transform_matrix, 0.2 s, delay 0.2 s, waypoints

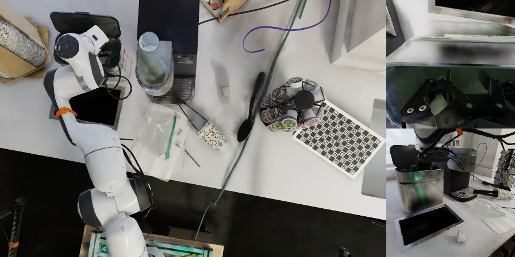R 787 309 145, 24 2 -97, -8 100 0, 60. Camera 442 -100 1526, 9 1 -100, 16 -99 1
matrix: -0.967 -0.082 0.243 0.787 -0.080 0.997 0.018 0.309 -0.243 -0.003 -0.970 0.145; gripper: 0.060

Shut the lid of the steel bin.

matrix: -0.927 -0.077 0.366 0.766 -0.071 0.997 0.030 0.302 -0.368 0.002 -0.930 0.258; gripper: 0.021
